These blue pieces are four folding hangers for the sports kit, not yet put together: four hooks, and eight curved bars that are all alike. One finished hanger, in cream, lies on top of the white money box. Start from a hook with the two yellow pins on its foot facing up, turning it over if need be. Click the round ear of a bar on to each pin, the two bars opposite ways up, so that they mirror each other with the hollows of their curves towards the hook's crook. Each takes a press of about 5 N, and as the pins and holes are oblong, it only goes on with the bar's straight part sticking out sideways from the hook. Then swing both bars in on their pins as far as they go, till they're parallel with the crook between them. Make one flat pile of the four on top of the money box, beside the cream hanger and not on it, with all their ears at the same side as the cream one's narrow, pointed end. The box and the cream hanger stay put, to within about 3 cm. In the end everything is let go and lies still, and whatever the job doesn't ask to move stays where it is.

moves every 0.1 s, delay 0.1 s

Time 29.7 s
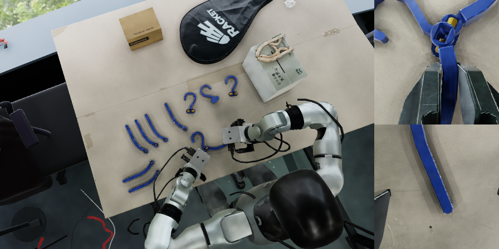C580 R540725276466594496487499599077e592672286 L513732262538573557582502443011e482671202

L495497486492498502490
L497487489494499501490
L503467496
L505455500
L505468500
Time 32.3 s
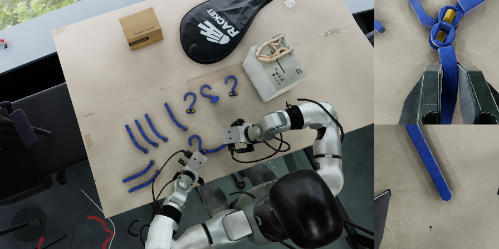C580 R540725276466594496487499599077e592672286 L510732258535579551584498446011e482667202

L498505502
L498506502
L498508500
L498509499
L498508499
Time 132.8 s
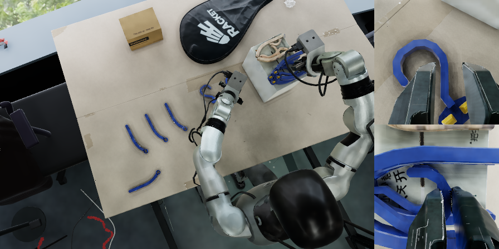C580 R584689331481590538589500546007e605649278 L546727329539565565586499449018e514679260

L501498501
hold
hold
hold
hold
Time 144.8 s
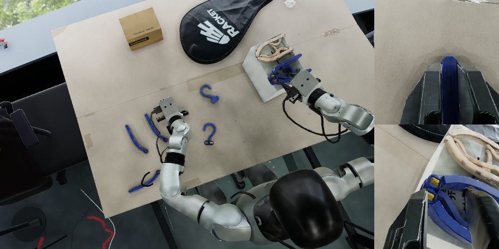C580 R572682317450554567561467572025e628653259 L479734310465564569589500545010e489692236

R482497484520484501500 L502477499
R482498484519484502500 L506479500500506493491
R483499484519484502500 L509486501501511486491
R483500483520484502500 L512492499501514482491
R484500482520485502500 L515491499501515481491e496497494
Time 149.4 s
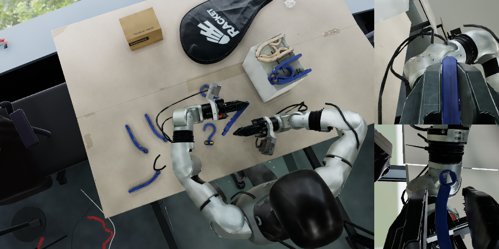C580 R537696277405482475522403489025e613675280 L546691300598496520503406465010e499684252

hold
hold
hold
R496499504
R492498507
R490497509
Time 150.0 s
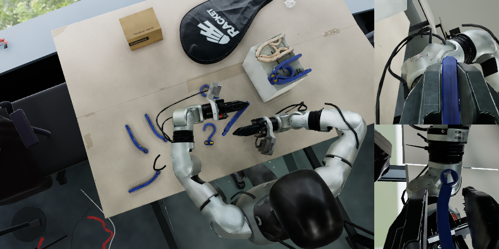C580 R536695277405481475522403490025e612675280 L546691300598496519503406465010e499684252

R493497508
R494498507
R494498506
R493497506
R493496507
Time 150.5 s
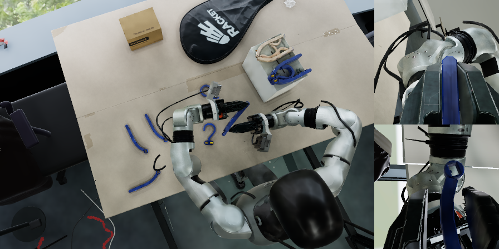C580 R533695279405481475522403490025e610676281 L546691300598496519503406465010e499684252

R495497506
R496497505
R497498504
R497497503501501500488
R498498502501501499488
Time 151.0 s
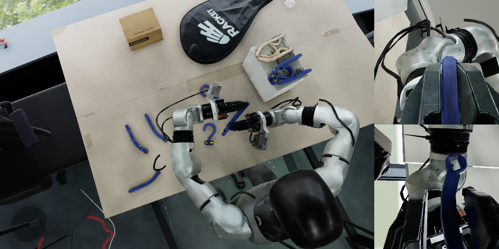C580 R531695281405482475521403490023e608676282 L546691300598496519503406465010e499684252

R499498502501501500493
R500499502
R500499502
hold
R500499502501500500487
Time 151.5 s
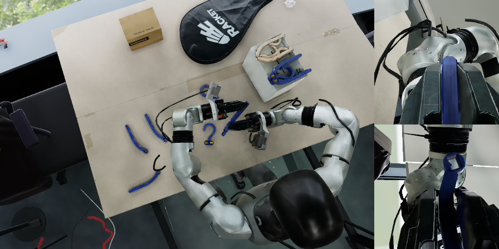C580 R531694281405482475521403490014e608676282 L546691300598496520503406465010e499684252

R500499501501500500487
R500500501501500499490
R500500500501500500491
R500500500501500500491
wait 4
L501501500500500500514
L501501500500500500513
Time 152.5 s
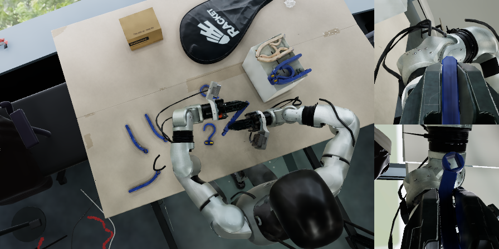C580 R531694281405482475521403489011e608675282 L546691300598496520503406465011e499684252

L501501500500500500510
L498500501
L498500501
L498500501
L497499502
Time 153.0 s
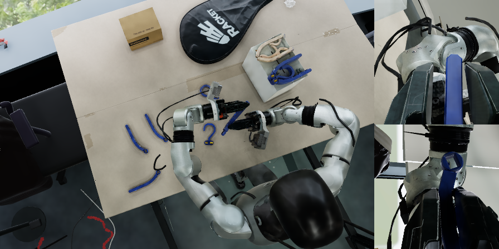C580 R531694281405482475521403488011e608675282 L547691300598496519503406465021e499683252

L495499503
R504502497 L489499508
R508503495 L484498512
R507506494493503497491 L476506500501500509500
R504508494486506495491 L468516486503499516500
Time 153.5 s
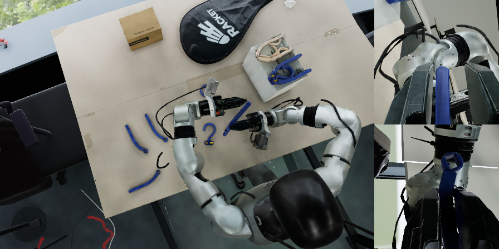C580 R532694281405482476522403489011e609675281 L543688302598494519501407464021e500680254

R501507497487506495491 L477512484503501513500
R500507498487506496491 L488511480503504513500
R500509498486506495491 L481512478504503515500
R501509498486506495491 L477512479504502515500
R501508498486506495491 L479512479504503515500
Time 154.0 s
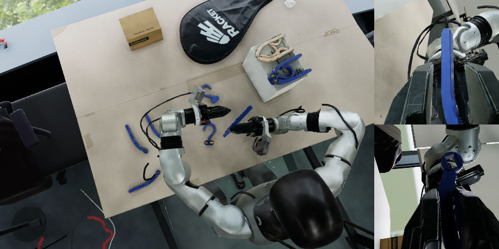C580 R533696280402484487516401506011e612676280 L531693294597513519520411459021e492678246

R501509498485507494491 L476515477504503516500
R501509498486506495491 L475514479504502515500
R502510497486506495491 L477515478504502515500
R502511497485506494491 L474516477505502516500
R502510497486506494491 L475514479505501515500
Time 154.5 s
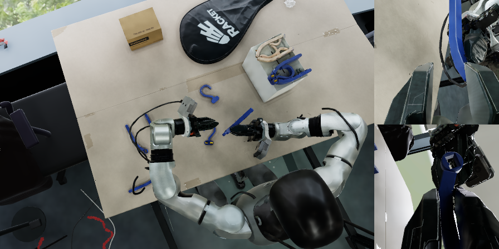C580 R533698280401489500511403523011e614676279 L521697285593531518536420452021e485675237

R501510497485506495491 L476514479505502515500
R501512496484507494491 L473516477505502516500
R502511496486506495491 L475515479504502515500
R502511495485506495491e506507495 L475515479504502515500
R502512496484506494491e506507495 L473516478504502516500
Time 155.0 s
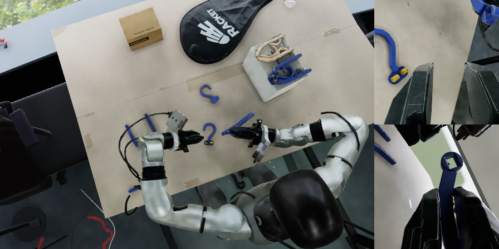C580 R533702280401496511508409542011e615677278 L510702275585549519551433446021e481672226

R501509496486505495491 L473515479504501515500
R500507496487505495491 L473516479505502515500
R501510496486506495491 L471517478505502516500
R502510495486506495491 L473516480505502515500
R501511494485505495491 L472516480505502516500
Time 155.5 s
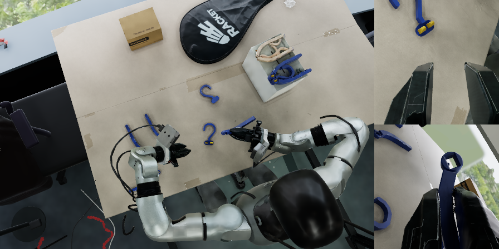C580 R534705280402507521507419558011e617679276 L499708266574564520562448440021e480669216

R501511493484505495491 L470517478505502517500
R500511494486505496491 L471516479504501516500
R501511493486505496491 L471516479505501516500
R501511493485506495491 L469518478505501517500
R501510493486505496491 L470516479505501516500
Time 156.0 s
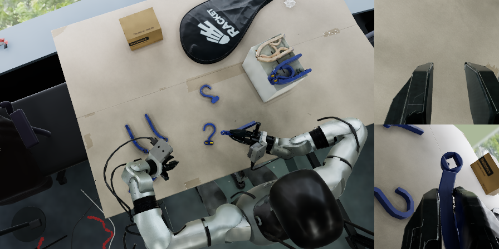C580 R534709279406517528509431572011e616681277 L489715257559577524569467436021e481665207

R501511493485505496491 L471516479505502516500
R501511493484505495491 L469518477505502516500
R501510493485505496491 L469517477503501515500
R501512493484505495491 L468518476503501516500
R501512493485506495491 L468517475503500516500
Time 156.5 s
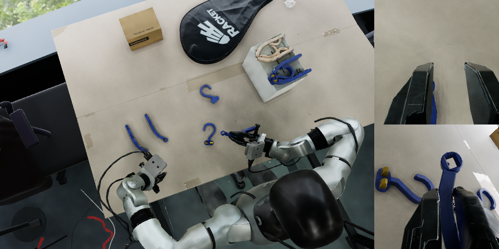C580 R535713279410530532512447584011e615682277 L478721249544585529571487431021e483661203

R501511493486505496491 L472515477502500514500
R501511492485505496491 L481508485501499509500
R501514493482507495491 L488504490499499506500
R501516492479508494491 L491503491498498504500
R502517492479508493491 L492503491497498503500
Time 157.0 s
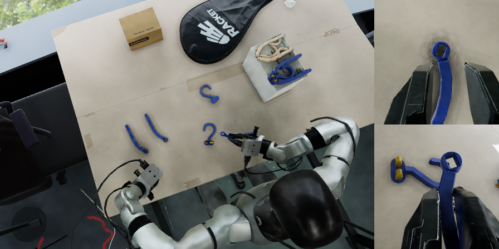C580 R535718277416543533519466592011e613684278 L472725244534588534572499430021e484660202

R503517493481508493491 L493503491497499502500
R501514493483506494491 L493502491497499502500
R501512494486505496491 L494502493498499502500
R501510495488505497491 L497501496
R500509495488504497491 L498500498
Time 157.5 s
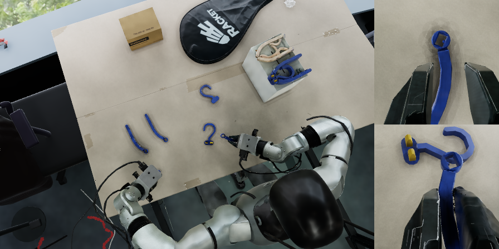C580 R537724276424558530528488595011e610685279 L471726243532589532572499431021e484660201

R500510494488504497491 L498500499
R500509494489504497491
R498505494493502499491
R499502496496500500491
R499500497
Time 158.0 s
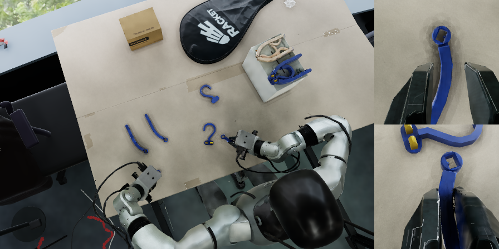C580 R537728275429565527534499594011e609686279 L470726242531589532572499431021e484660201

R499500497
R499500497
R499500497
R499500497
R499500497
R499500497
R499500498
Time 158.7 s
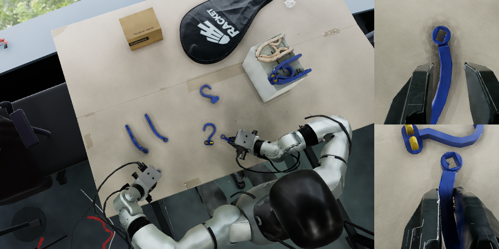C580 R537727275428565526534500594011e608686279 L470726242531589532572499431021e484660201

hold
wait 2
R491501495500502500491 L501511501
R482502491500504500491 L501521501
R477503490500506499491 L500524501
R479504494501507498491 L499520500
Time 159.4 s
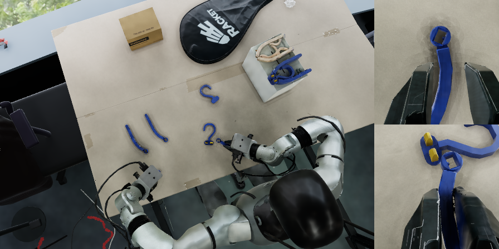C580 R532727271427564526534501594011e604689280 L471730242532589532572499431021e483662202

R487503497501505498491 L498511500
R494503501501504498491 L498506500
R497502502501503499491 L500504500
R497503501 L501503500499500500491
R498503501 L501502500499500500491
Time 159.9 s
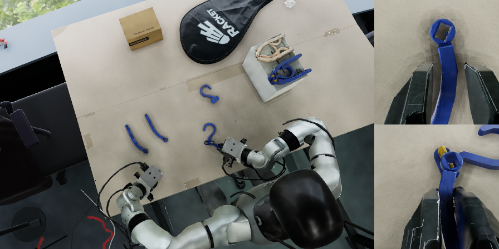C580 R527729269430565530540501592011e595694279 L470734242531589532572499431020e482665203

R500503502 L501501500500500500482
R500501501 L502500502501500500486
L502500502501500500490
L501500501500500499490
L501500500500500499490
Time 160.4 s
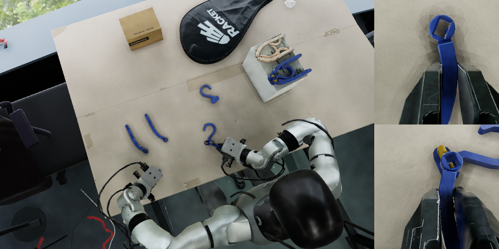C580 R527729270430565531541500591011e595694279 L470735242531590532573500431010e482665203

L500499500
L500498501
L500493501
L500490501
L500488502
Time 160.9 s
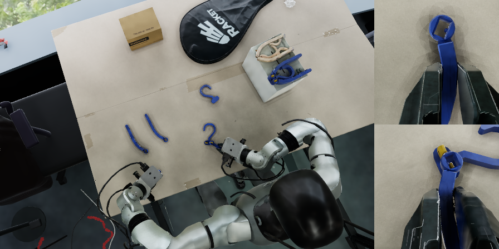C580 R527729270430565531541500591011e595694279 L470734242531590531572499431010e482664203

L500488503
L500488503
L499488503
L499488503
L500491504
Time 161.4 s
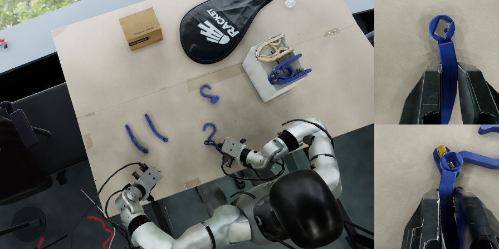C580 R527729270430565531541500591011e595694279 L470730241531590530572498431010e483662202

L500494504
L500496503
L499496503
L499496503
L499497503
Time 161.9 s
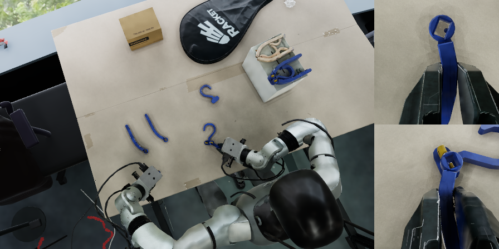C580 R527729270430565531541500591011e595694279 L470729242531590531572498431010e484661202

L499497503
L499498502
hold
hold
hold
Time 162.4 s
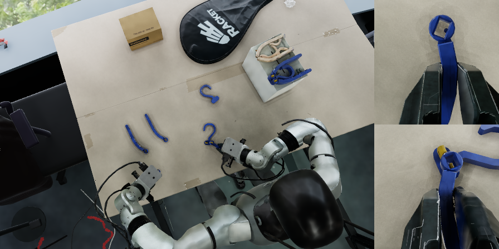C580 R527729270430565531541500591011e595694279 L470728242531590532573499431010e484661202

R500502501
R500503501
R500504501
R501505500
R501507499
R501507498
R501508498
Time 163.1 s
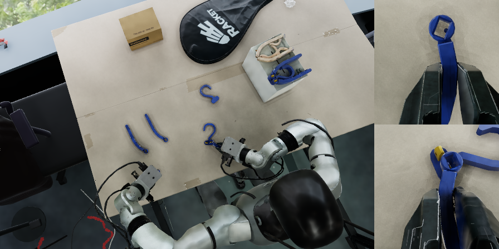C580 R526730271430564532541499591011e595695279 L470728242531590532573499431010e484661202

R501509498
R502510498
R503511498
R504510497
R505512496
